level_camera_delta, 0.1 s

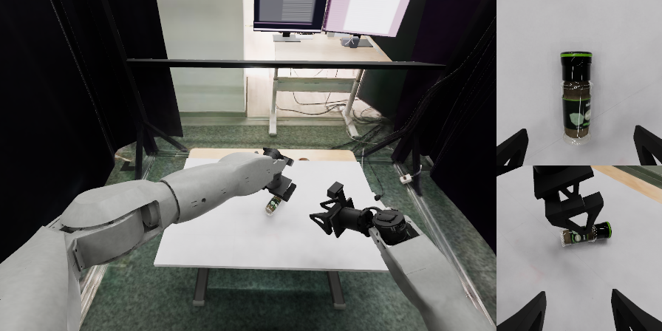R 213 626 436, -58 54 60, 72 0 70, 55. L 96 684 557, 17 95 25, 83 0 -56, 88. Base. Camera 782, 0 70 71, 100 0 0

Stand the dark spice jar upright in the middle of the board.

R500500500500500500502 L499504501499500500492 B500500500
